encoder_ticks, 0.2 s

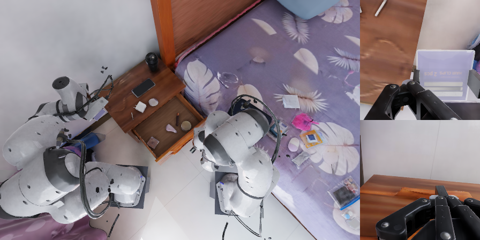R joints 49 27 -12 -164 -28 195 13, 231 -87 -57, 2 5 -100, -78 63 1, 0. L joints -8 -17 40 -152 16 138 -39, 348 515 170, 0 0 -100, -84 54 0, 70. Camera 10 18 1163, 31 1 -95, 7 -100 1
2601,2357,1906,181,1735,4269,2191,0,1962,1855,2502,313,2233,3619,1601,70

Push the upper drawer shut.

2604,2387,1912,237,1742,4246,2201,0,1962,1855,2502,313,2233,3619,1601,30
